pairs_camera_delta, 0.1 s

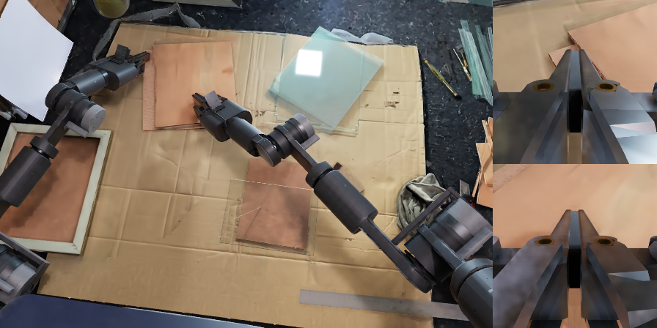R -118 -158 1128, -48 -41 78, 83 -50 25, 0. L -261 -274 1189, 32 -43 85, 92 35 -17, 0. Camera 975, 0 -44 -90

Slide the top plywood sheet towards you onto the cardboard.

R: position x=+2 y=+13 z=-5 rotation rx=+0.0 ry=-0.3 rz=-0.4 | L: position x=+0 y=+0 z=+0
